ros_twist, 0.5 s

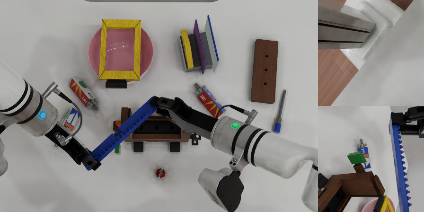R 374 3 192, 46 72 -51, 31 41 86, 23. L 280 134 174, -30 -42 -86, 65 57 -51, 26. Camera 165 5 950, 27 0 -96, 0 -100 0

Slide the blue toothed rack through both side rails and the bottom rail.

right_twist: {linear: {x: 0.013, y: 0.020, z: -0.015}, angular: {x: 0.00, y: 0.00, z: 0.00}}
right_gripper: {position: 0.022}
left_twist: {linear: {x: 0.000, y: 0.000, z: 0.000}, angular: {x: 0.00, y: 0.00, z: 0.00}}
left_gripper: {position: 0.000}
